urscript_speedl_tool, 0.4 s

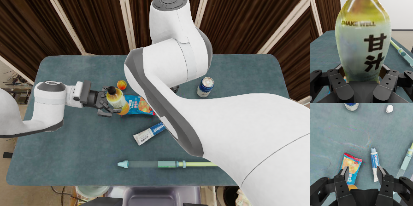R 42 566 306, 5 100 -2, 30 -3 -95, 54. L -157 718 291, 96 26 -6, -6 -1 -100, 58. Camera 859, -1 93 38, 100 1 0

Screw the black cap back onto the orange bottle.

speedl(in_tool([0.097, 0.075, 0.068, 0.02, -0.01, -0.59]), a=5) # right
rq_move(92) # right
speedl(in_tool([-0.072, 0.052, -0.095, 0.00, 0.00, 0.00]), a=5) # left
rq_move(196) # left
